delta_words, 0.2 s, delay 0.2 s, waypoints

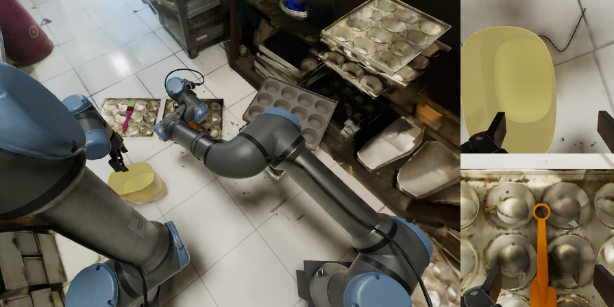R -218 912 704, 1 94 34, 100 -1 -2, 87. L -428 773 351, 3 99 -12, -28 12 95, 87. Camera 1007, -1 90 44, 100 1 0

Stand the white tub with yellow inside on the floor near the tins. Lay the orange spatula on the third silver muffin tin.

R up 19 away 1 tipaway 0 open 1 L up 16 away 1 tipaway 0 open 1
